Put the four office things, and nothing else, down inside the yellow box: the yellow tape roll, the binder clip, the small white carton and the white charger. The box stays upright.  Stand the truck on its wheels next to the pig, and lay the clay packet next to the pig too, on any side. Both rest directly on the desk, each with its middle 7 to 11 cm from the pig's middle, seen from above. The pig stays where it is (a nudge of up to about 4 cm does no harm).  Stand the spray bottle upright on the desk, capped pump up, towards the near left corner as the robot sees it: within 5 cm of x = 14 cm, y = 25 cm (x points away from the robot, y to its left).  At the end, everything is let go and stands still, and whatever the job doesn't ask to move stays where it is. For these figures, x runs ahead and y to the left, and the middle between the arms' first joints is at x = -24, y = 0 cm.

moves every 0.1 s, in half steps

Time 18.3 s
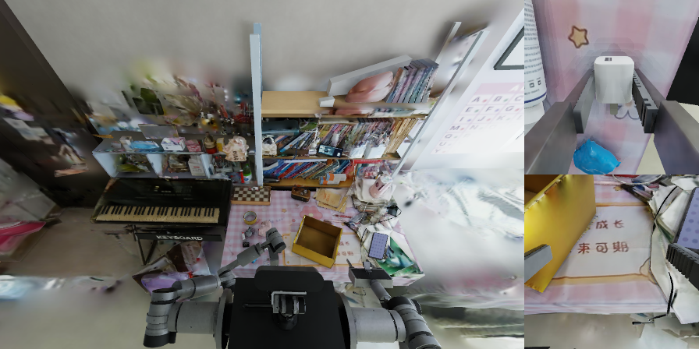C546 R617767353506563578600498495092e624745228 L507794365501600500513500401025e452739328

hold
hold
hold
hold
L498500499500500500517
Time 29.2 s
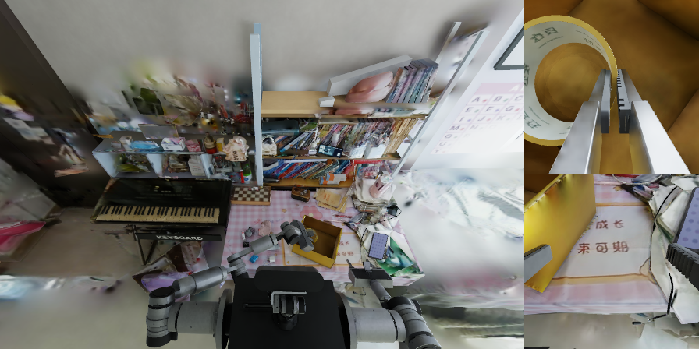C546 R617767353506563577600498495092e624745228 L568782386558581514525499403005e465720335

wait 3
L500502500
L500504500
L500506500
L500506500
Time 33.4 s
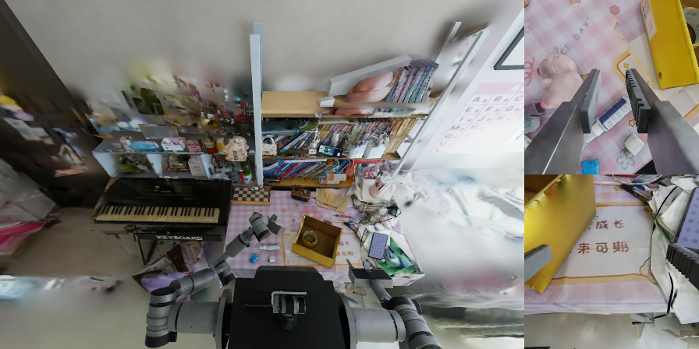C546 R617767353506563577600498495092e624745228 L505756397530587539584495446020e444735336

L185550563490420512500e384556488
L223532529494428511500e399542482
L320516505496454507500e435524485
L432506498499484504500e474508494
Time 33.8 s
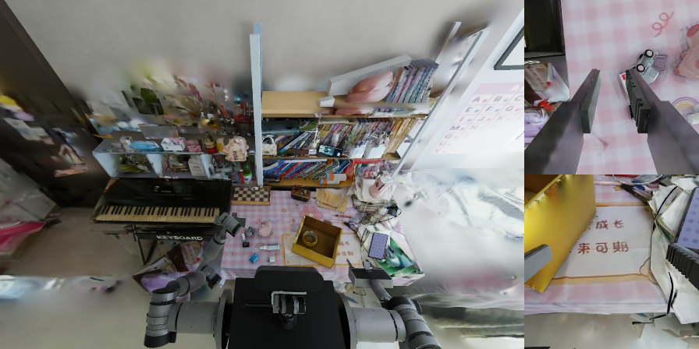C546 R617767353506563577600498495092e624745228 L456762404505590543599501487020e426743333

L488502498
hold
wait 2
R497486500
R494470501
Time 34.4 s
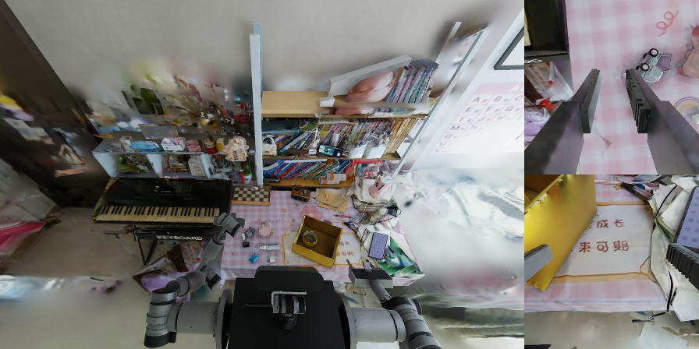C546 R617765353505564577600498495092e626746231 L455762403505590543599501487020e425743333

R483448502497484497500
R472432506494468492500
R464422507493464489500
R457416509494466492500
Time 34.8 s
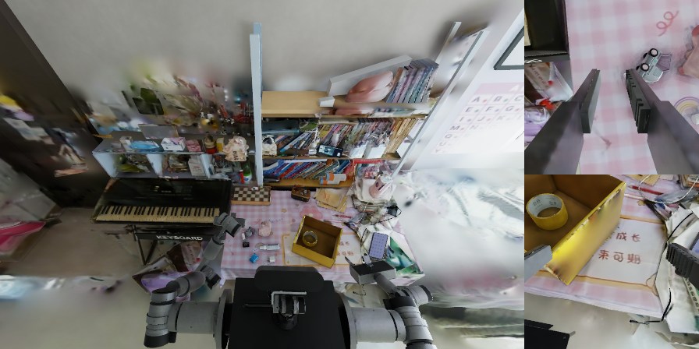C546 R609751354492568573598494517092e640750257 L455762403505590543599501487020e425743333

R458422510495466491500
R461430512495464491500
R478460508498480496500
R496486505
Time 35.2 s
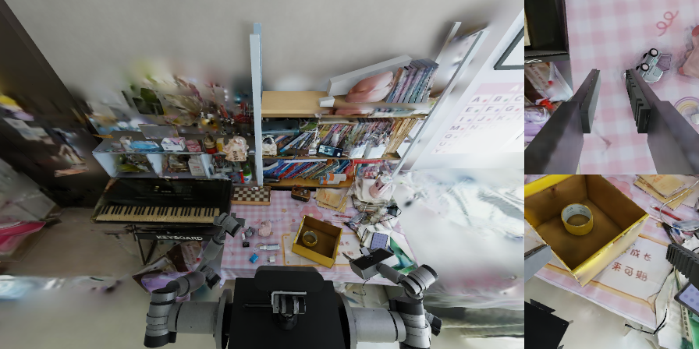C546 R603740355481570569593491535092e647747291 L455762403505590543599501487020e425743333

hold
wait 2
R496500502500498500500e497500503
R481504510497492503500e487504513
R463508524492484506500e474510525
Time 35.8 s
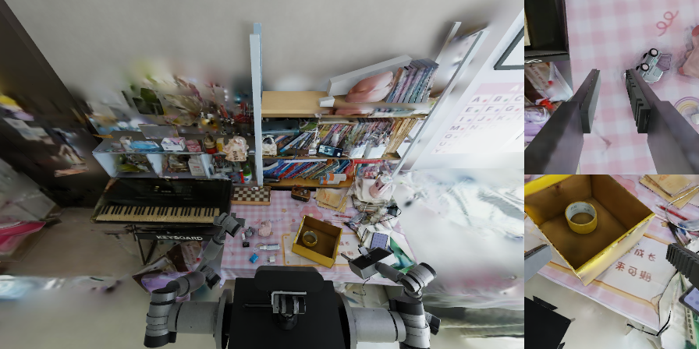C546 R600741357477572566592493539092e644747293 L455762403505590543599501487020e425743333

R444510534491476508500e461512538
R425514542491468508500e450514542
R406520545490462510500e440512549
R391524545488456508500e430508557
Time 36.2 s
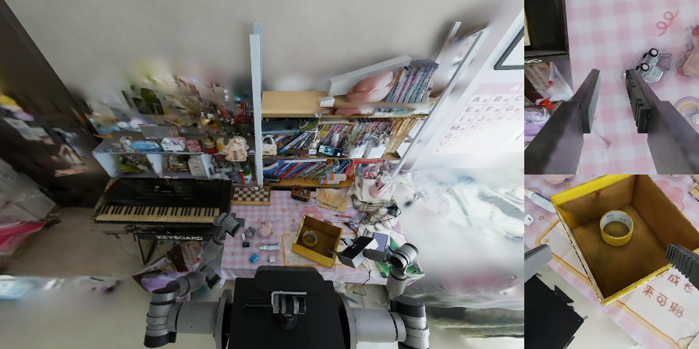C546 R582745366457575551578502562092e633750303 L455762403505590543599501487020e425743333

R375530543489452504500e423502563
R363534535490448500500e417496564
R356540525491444495500e415488563
R354544515495444491500e416482558
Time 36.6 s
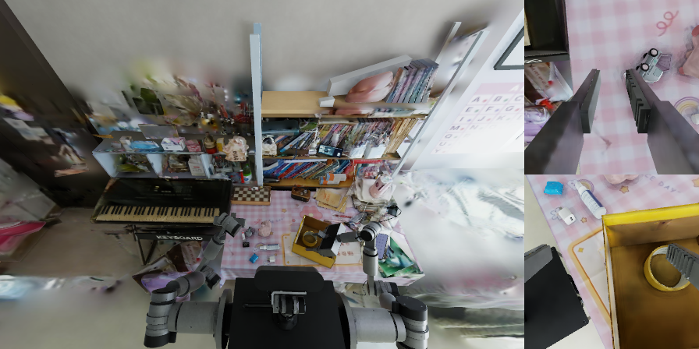C546 R552754372443579525547506588092e616749316 L455762403505590543599501487020e425743333

R359548501497446487500e416478553
R373550492498446483500e420472548
R388550486501448480500e425468542
R407550484504454480500e432470532
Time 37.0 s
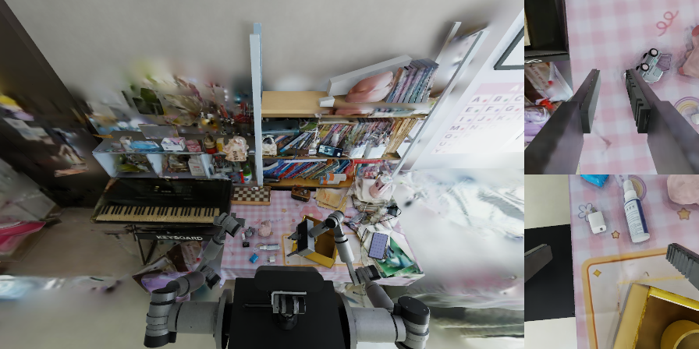C546 R525766370449586502510503600092e599743325 L455762403505590543599501487020e425743333

R429546483502462481500e443474526
R447538485503468484500e454476519
R465528489504476488500e467482512
R482516493504488493500e482490506
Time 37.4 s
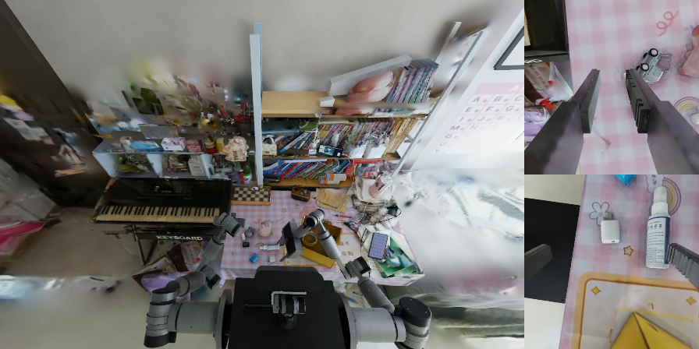C546 R515773367459591495489501599092e590739329 L455762403505590543599501487020e425743333

R494504498e492496504
hold
hold
hold
hold
